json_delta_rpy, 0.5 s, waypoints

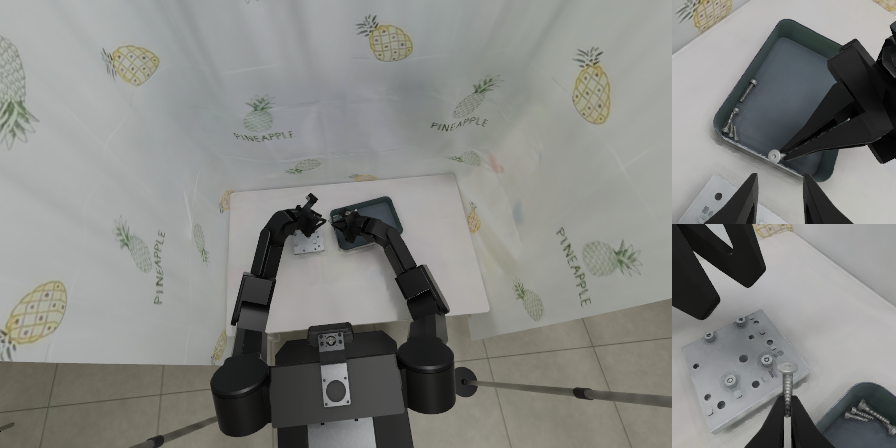R 527 -42 131, 41 77 -48, 86 -50 -7, 4. L 527 5 193, 29 -71 -65, -81 -54 22, 25. Camera 30 -17 1292, 40 -2 -92, -10 -100 -2

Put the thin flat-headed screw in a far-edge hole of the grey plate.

{"right": {"position": {"x": -3.5, "y": -3.0, "z": -7.5}, "rotation": {"roll": 5.2, "pitch": -10.9, "yaw": 12.4}, "grip": 0.00}, "left": {"position": {"x": 2.6, "y": -20.4, "z": -29.8}, "rotation": {"roll": -0.5, "pitch": 2.2, "yaw": -4.5}, "grip": 0.26}}
